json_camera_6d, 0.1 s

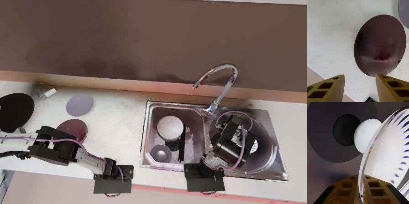R 450 234 973, 50 43 75, 83 -49 -27, 4. L -533 203 795, 9 16 98, 62 -78 7, 40. Camera 1145, -1 -54 -84
{"right": {"position": [0.450, 0.234, 0.973], "rotation": [-0.252, -0.758, 0.602, 0.829, -0.490, -0.270], "gripper": 0.004}, "left": {"position": [-0.533, 0.203, 0.795], "rotation": [-0.781, -0.601, 0.167, 0.618, -0.783, 0.074], "gripper": 0.040}}

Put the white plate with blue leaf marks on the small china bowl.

{"right": {"position": [0.477, 0.218, 0.982], "rotation": [-0.188, -0.812, 0.553, 0.791, -0.459, -0.405], "gripper": 0.000}, "left": {"position": [-0.534, 0.203, 0.795], "rotation": [-0.781, -0.602, 0.166, 0.619, -0.782, 0.074], "gripper": 0.040}}
